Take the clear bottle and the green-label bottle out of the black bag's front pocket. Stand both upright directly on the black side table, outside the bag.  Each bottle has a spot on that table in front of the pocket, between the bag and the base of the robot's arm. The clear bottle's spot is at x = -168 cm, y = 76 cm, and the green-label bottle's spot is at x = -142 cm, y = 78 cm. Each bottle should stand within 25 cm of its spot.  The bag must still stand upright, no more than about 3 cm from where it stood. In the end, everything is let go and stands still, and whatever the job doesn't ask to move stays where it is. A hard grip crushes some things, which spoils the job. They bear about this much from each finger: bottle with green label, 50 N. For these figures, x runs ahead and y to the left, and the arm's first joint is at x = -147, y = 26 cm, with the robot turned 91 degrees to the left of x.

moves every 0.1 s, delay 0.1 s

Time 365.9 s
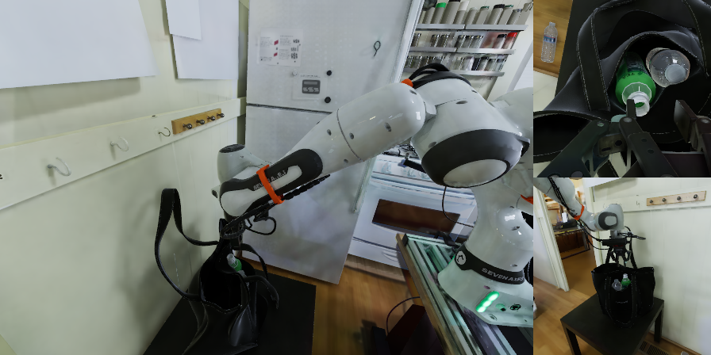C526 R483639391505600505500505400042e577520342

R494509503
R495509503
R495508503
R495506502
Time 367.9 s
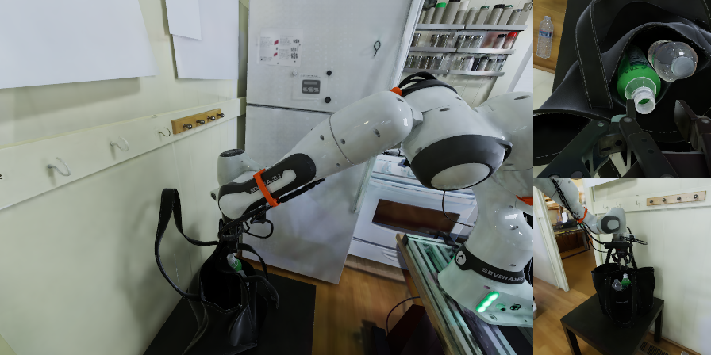C526 R481642393502600503499503400042e576522345

R503500500
hold
hold
hold
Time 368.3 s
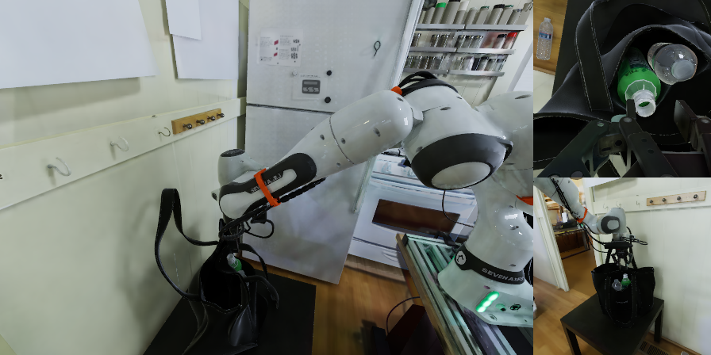C526 R482642393503600503499503400042e576522345

R498506500
R495513501
R493521502500501499500
R490529505
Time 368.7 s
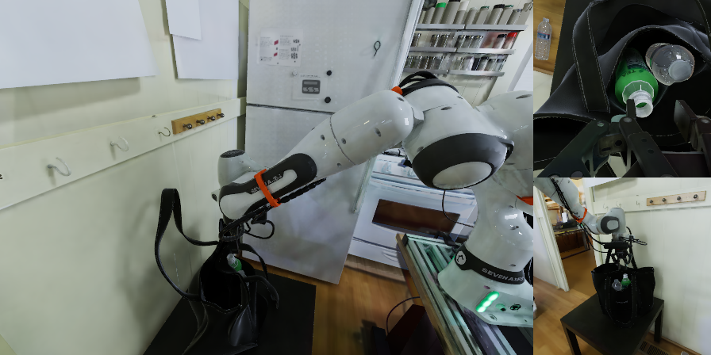C526 R482643391503600502500502400042e576523345

R487532507
R485533508
R484531508
R484528507501503501500
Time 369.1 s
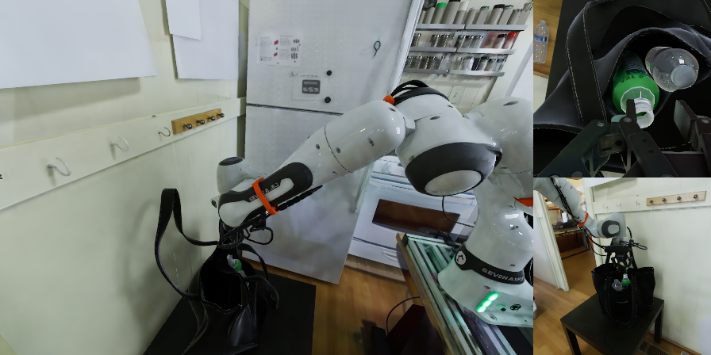C526 R482650392505600502500502400042e574527346

R485522506501503502500
R485520505501502502500
R486518504
R487516504
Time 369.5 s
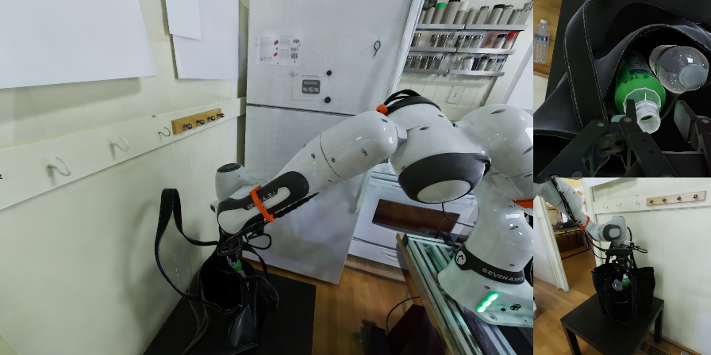C526 R481654392505600503500503400042e573530347

R487517504
R487517504500503502500
R487518504500503502500
R487518504
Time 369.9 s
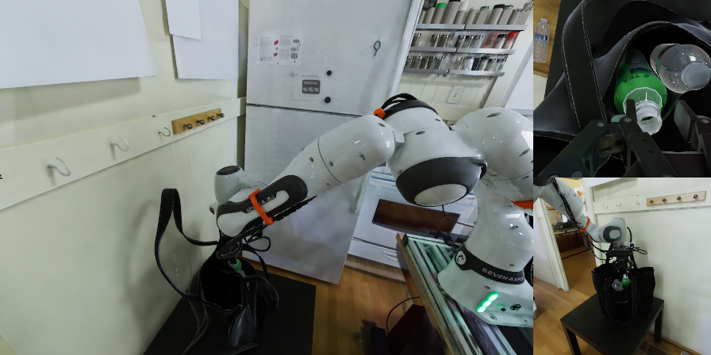C526 R480656392504600504500504400042e573532347

R488516504
R488514504
R489512504
R489510503
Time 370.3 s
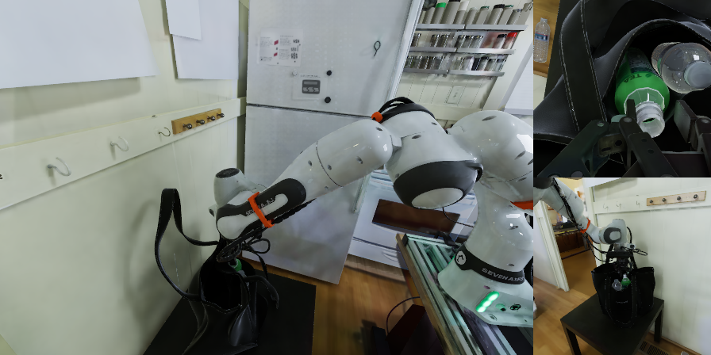C526 R480657393504600504499504400042e572534348

R490510503
R490510503
R491509503
R492507502
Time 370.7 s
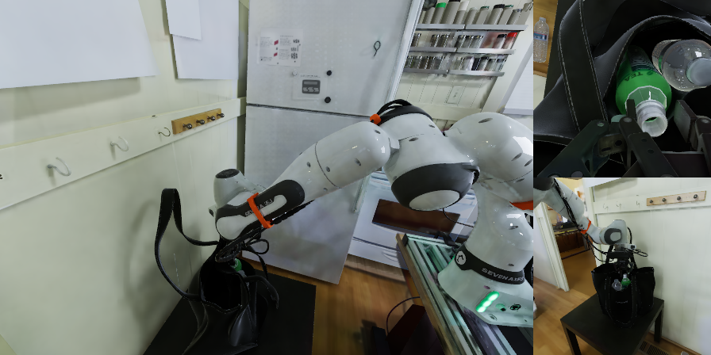C526 R479659393504600503498503400042e572535348

R494503500
R496499499
R498498499
R499498499
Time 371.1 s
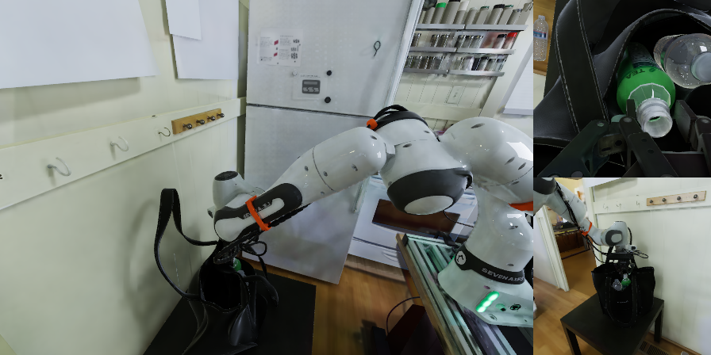C526 R477660393503600504497504400042e571537349

hold
hold
hold
R501499500499499499460
R501499500499499499460
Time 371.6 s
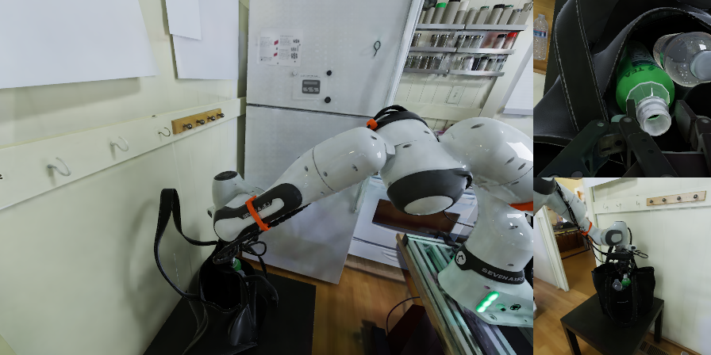C526 R477660393503600504497504400041e571538349

R501499500499499499461
R502500499499499499471
R503500498500499499473
R503500498500499499473
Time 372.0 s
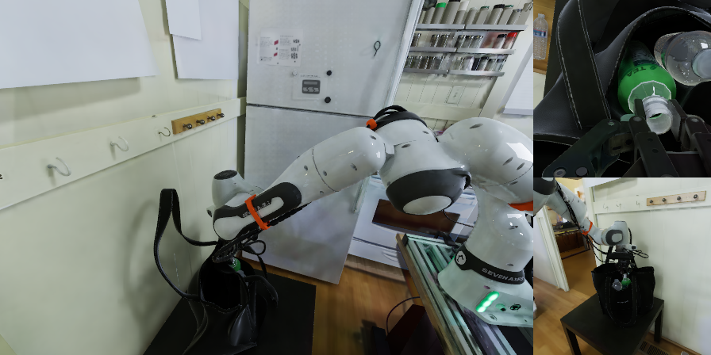C526 R477660394503600503497503400028e571538349

R503500499500499499473
R503500499
R503500499
R502500499
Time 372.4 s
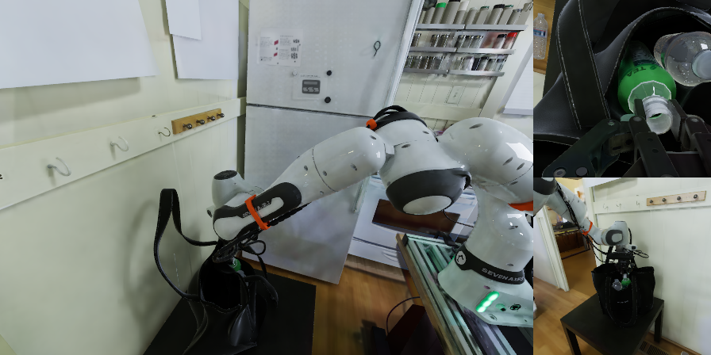C526 R477660394503600503498503400028e571538349

R502500499
R507499500
R512499501
R516498502
R520496503
R522495504
R522493504
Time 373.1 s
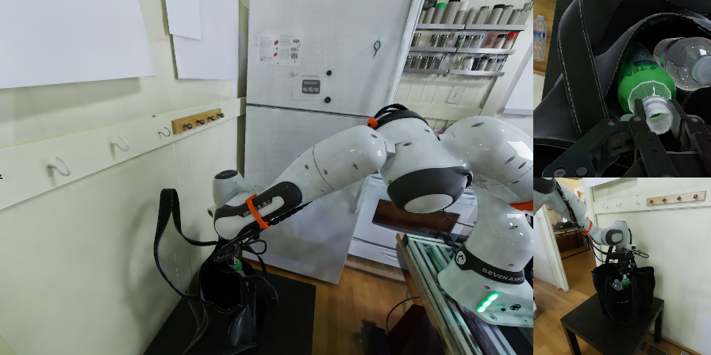C526 R479659394504600502499503400028e572536349

R518491504
R514489503
R510485503
R507482504
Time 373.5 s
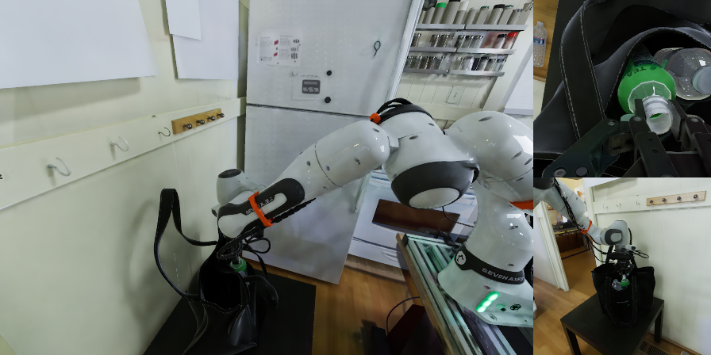C526 R482658393505600502499502400028e572533348

R506478505
R506476505
R506472505
R506470505
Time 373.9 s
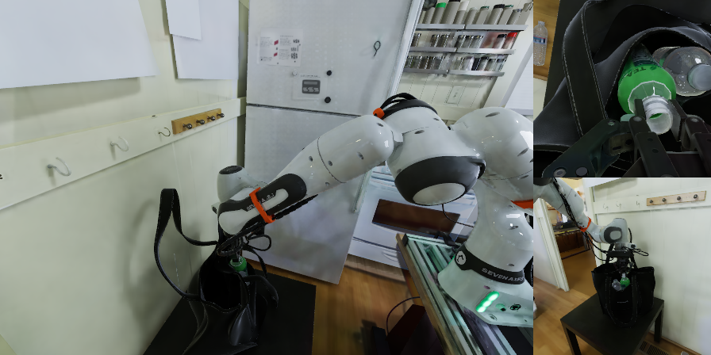C526 R482655393504600502498502400028e573531348

R507464505
R508459505
R509448504
R510439504
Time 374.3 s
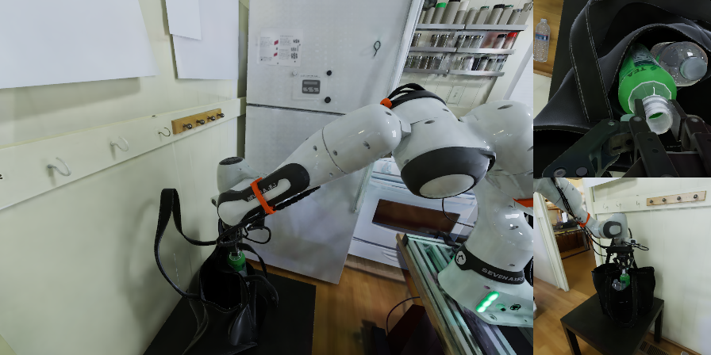C526 R481646394503600502498502400027e575525347

R511429504
R512422503
R512419503
R513418502
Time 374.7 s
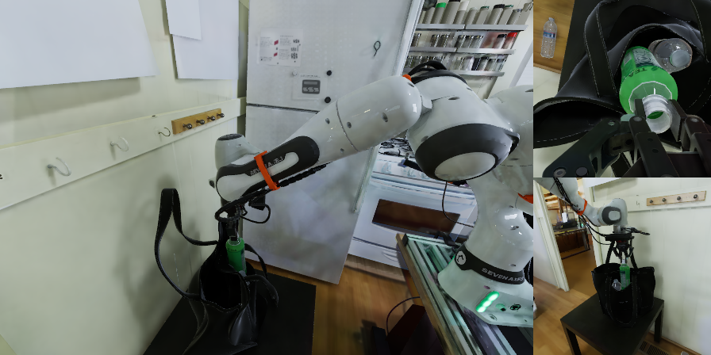C526 R480626394503600503500503400027e579516346

R512422501
R512427500501503500490
R510450500501503500490
R509472500501503500490
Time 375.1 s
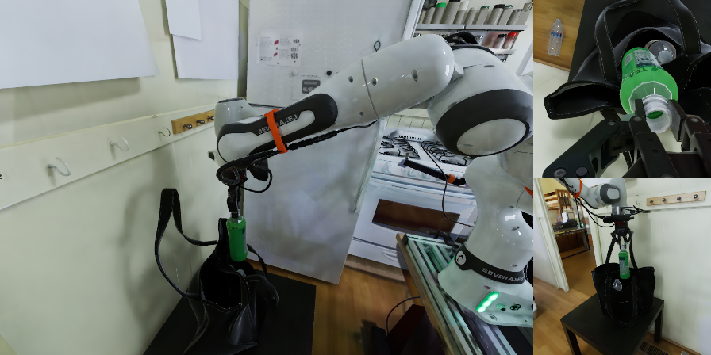C526 R481604394503600502501502400027e584507346

R508489501501503500490
R507498503502503500490
R507500503502503500490
R505498503502503500490
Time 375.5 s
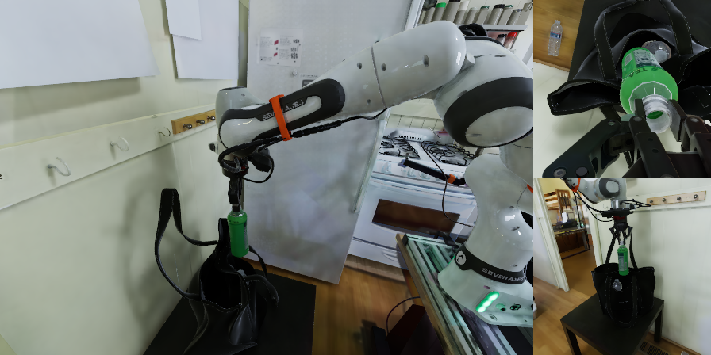C526 R483603394504600501500501400027e586504346

R503497502502503501490
R501496501
R500496501
R500497500
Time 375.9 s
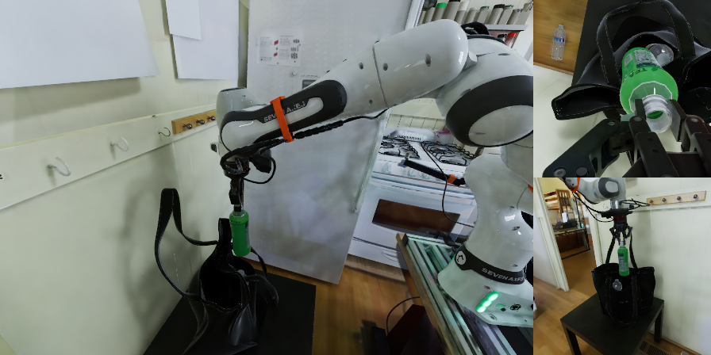C526 R483602394504600503498503400027e586503345

hold
hold
hold
hold
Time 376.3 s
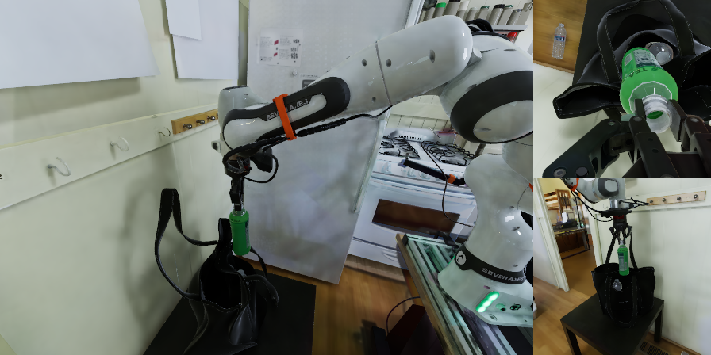C526 R484601395503600503497503400027e587502345

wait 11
R504497492
R509494483
R517490471
R524486462499500501490
R528483459
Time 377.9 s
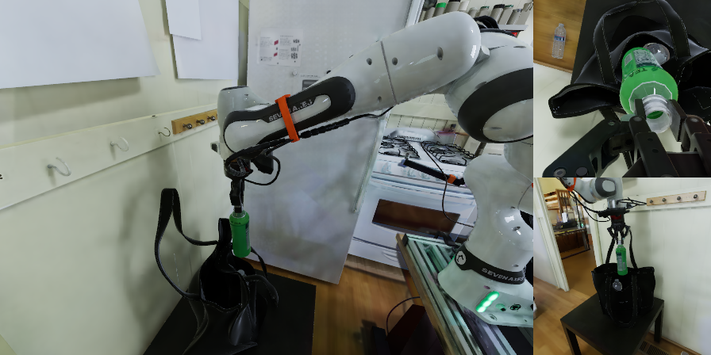C526 R485600389503600504499505400027e590500342

R532483458498501502490
R535485458498501502490
R537487458497501502490
R531490467497501501490
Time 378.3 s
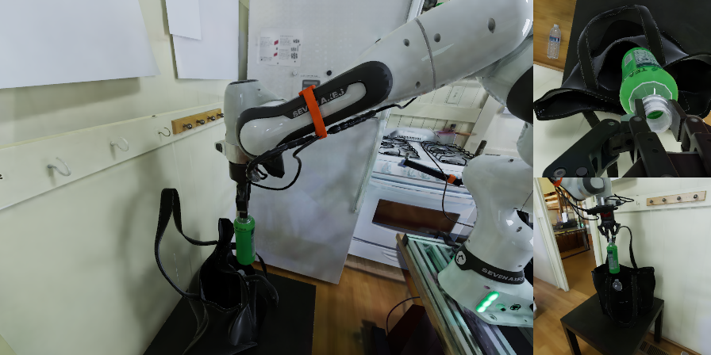C526 R491596377502600505499505400027e598492338

R532494468497501502490
R533497467497502502490
R536500463497502502490
R530500469497501501490
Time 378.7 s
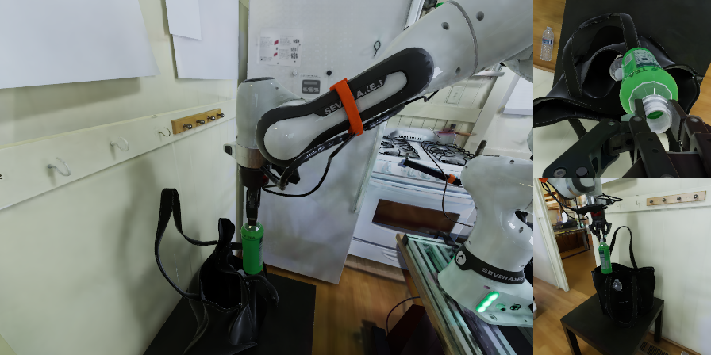C526 R498596367500600504498504400027e606486337

R532506472497501502490
R534513475497501502490
R538519475498501502490
R532515480
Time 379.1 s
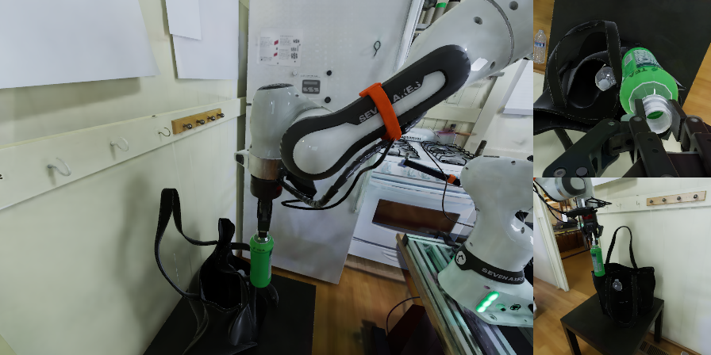C526 R506599359499600504499504400027e612482337

R532519483497501501490
R531523488497501502490
R534530490497501502490
R528523492497502502490
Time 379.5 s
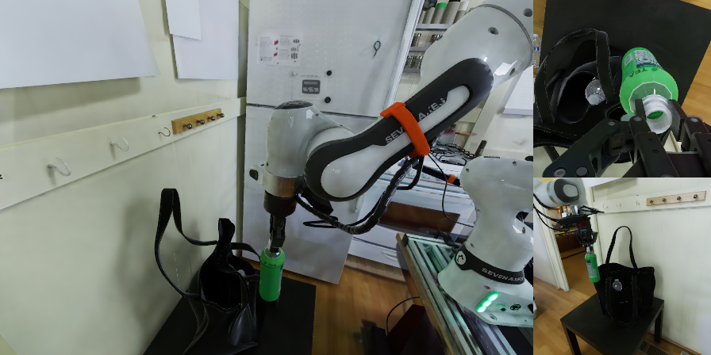C526 R513607356497600504499504400027e615480338

R527527492497502502490
R526529492496502502490
R528535493496502502490
R522528495496501501490
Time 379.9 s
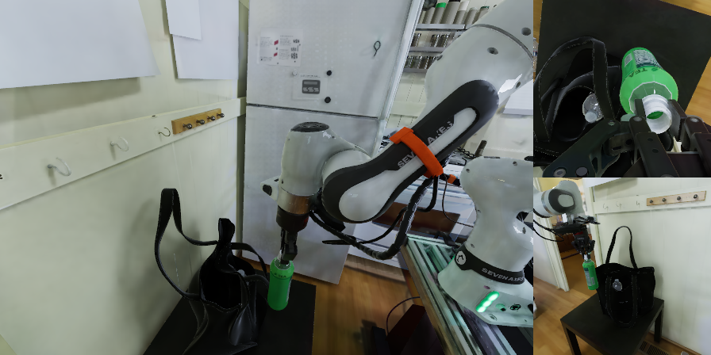C526 R520616354496600503497503400027e616480337

R520531500497500501490
R518534504
R520541508498500502490
R516535508
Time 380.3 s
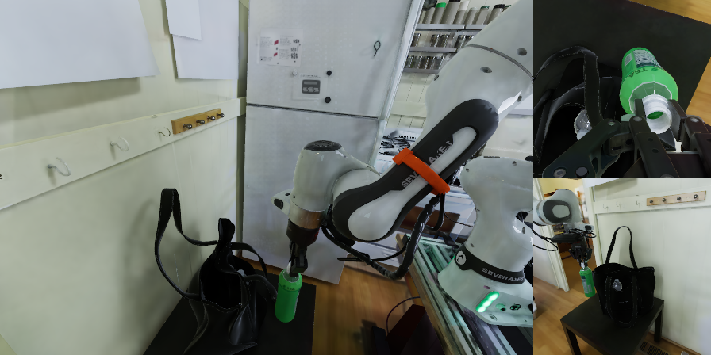C526 R526625353495600501497501400027e614481336

R516537511
R514539512
R515543513
R512535512
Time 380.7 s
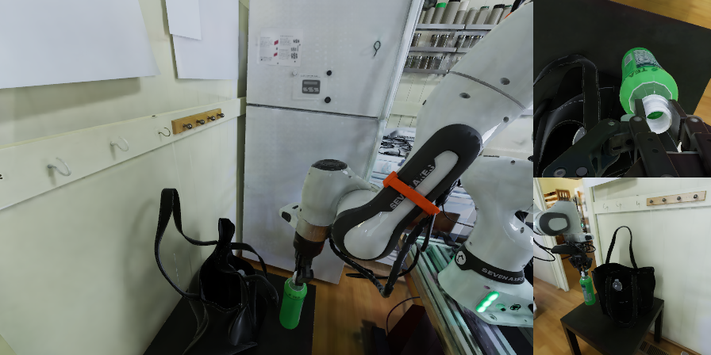C526 R531635355494600500497500400027e609485335

R512537515
R510539516
R511544518
R508536516
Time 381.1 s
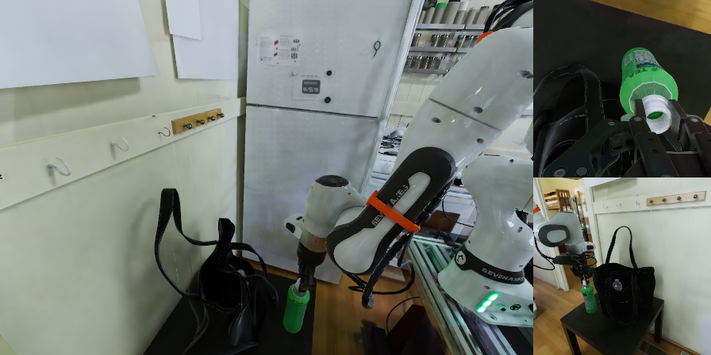C526 R536646358494600501497500400027e602490335

R505538518
R502540518
R501545519
R500537517
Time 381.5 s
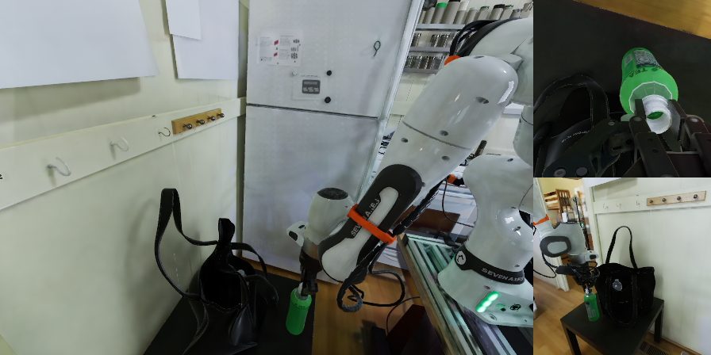C526 R538656363494600501497500400027e594496338

R499537516
R498535513
R497533510
R498530509
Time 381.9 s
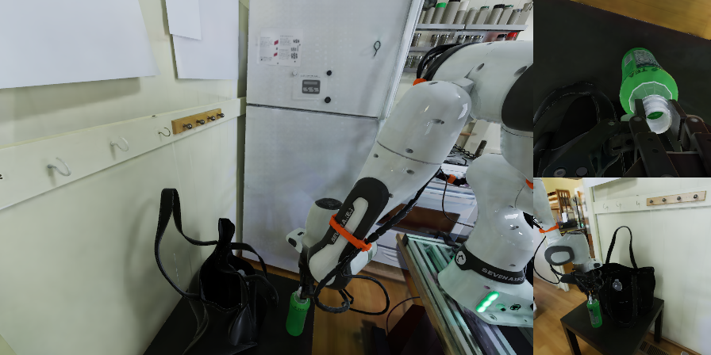C526 R539665366495600501497500400027e588503342

R498527509
R497519507
R497516506
R497514505
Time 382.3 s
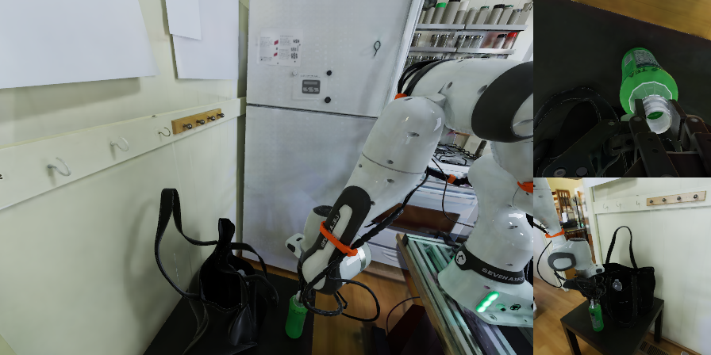C526 R539671368495600501498500400027e584507345

R498514504
R499515504
R499515505
R499515505
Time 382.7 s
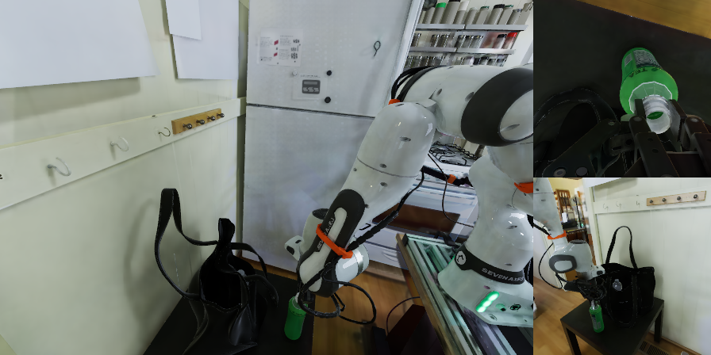C526 R539673368495600500498500400027e582510347

R499512505
R499509504
R499506504
R499505503
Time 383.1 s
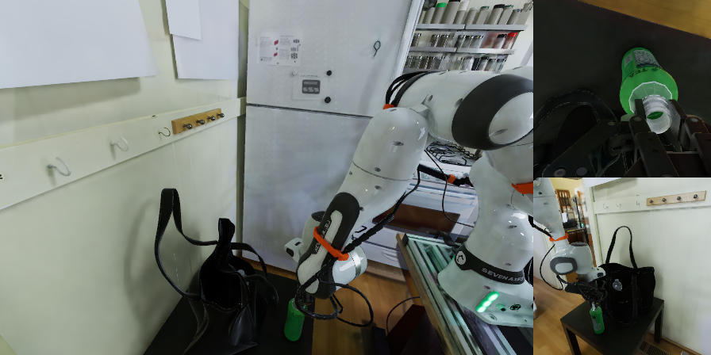C526 R539675368495600500498500400027e581511348

R499504503
R500504503
R500504503
R500503503
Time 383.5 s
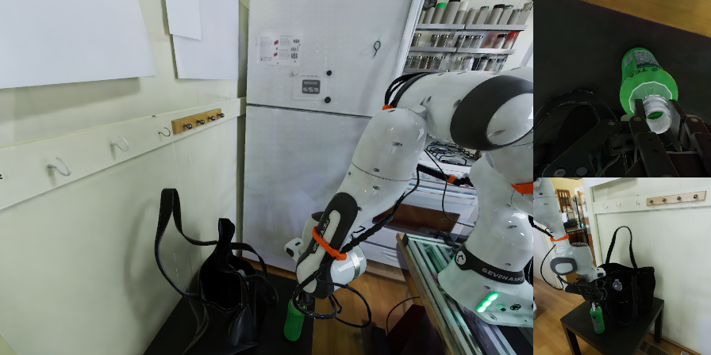C526 R539676369494600500497500400027e581512348

R500502502
hold
hold
hold
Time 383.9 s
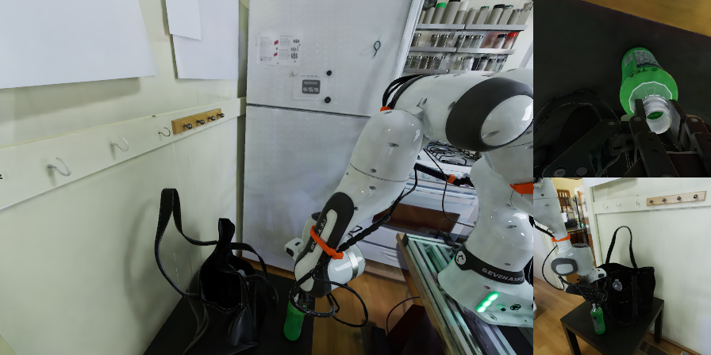C526 R539676369494600500497500400027e580513349

R500499499500500501528
R500499499500500500528
R500498500500500500528
R500497501500500500520
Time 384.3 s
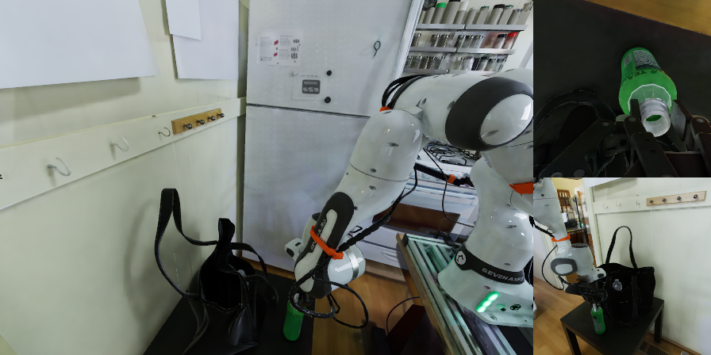C526 R539676369494600500497500400045e580512349

R500490501500500500510
R500482501
R494471499
R488460495
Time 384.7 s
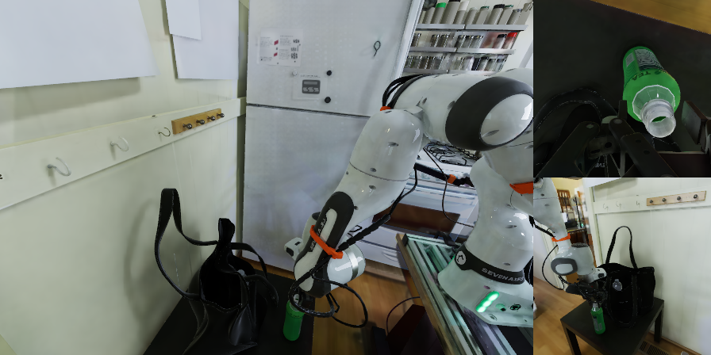C526 R537675370493600501497501400055e581511348

R480457485499496499500
R475459478498493499500
R476464475498492499500
R473469478498489499500
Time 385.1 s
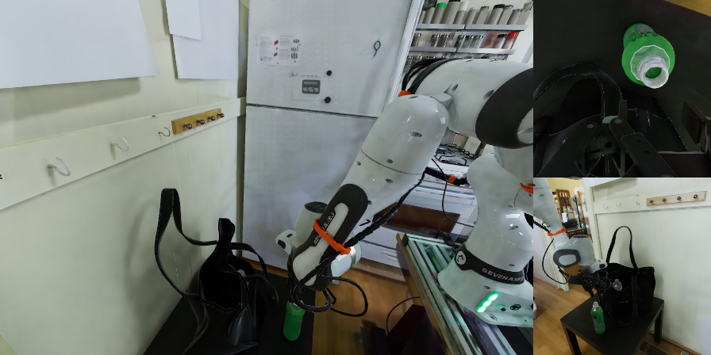C526 R528665367491600501504501400055e585507341

R470473482498487498500
R473477487498488498500
R471477493498486498500
R469476496498483499500
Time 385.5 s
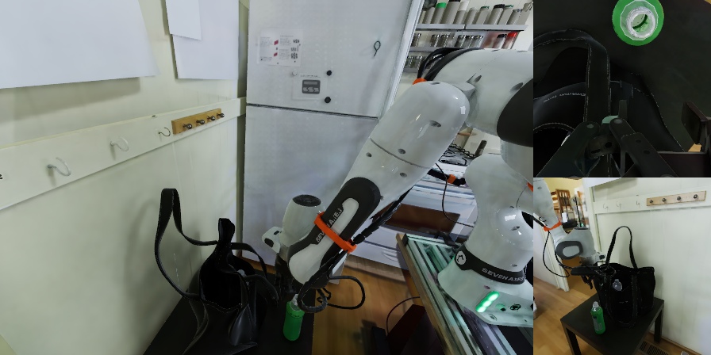C526 R517659362489599499518501402055e587504339

R477480498499485498500
R475479505499484498488
R474479511498482498488
R480482512498485498490
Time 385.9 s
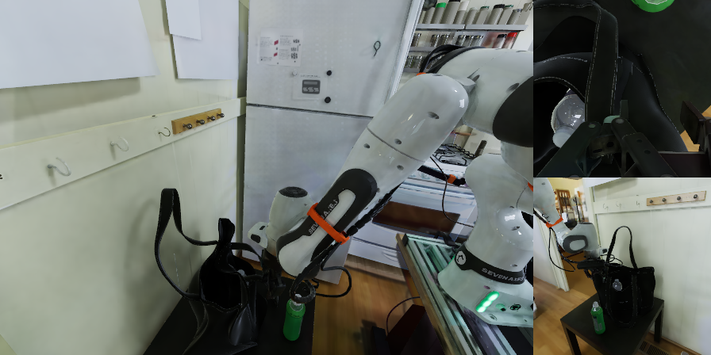C526 R507654363488599497534501406043e587504340

R479486521498484498500
R478489527499483498500
R480493526499484498500
R481497528499487498500
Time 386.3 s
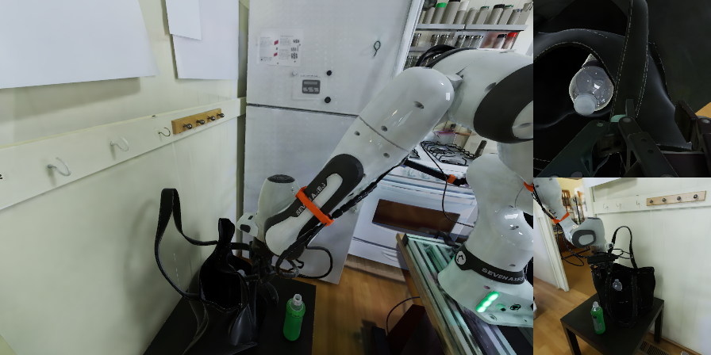C526 R499649370488599495548501412043e585505345

R484501526499489498500
R486504523499491497500
R489504519499492497500
R491504514499493497500
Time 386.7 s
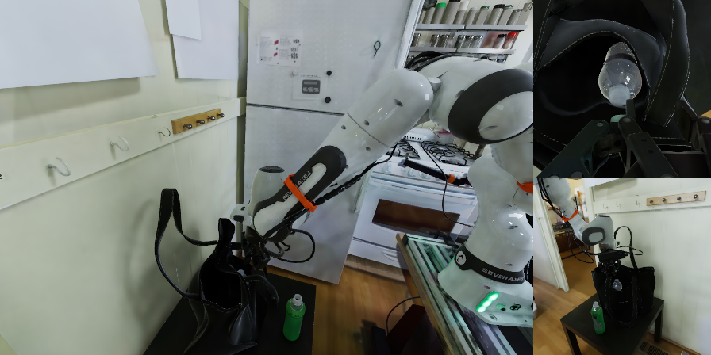C526 R494649378487599493556501417043e583507350

R494503511499495497500
R496502509499497497500
R497501508500498497500
R498501507500498497500
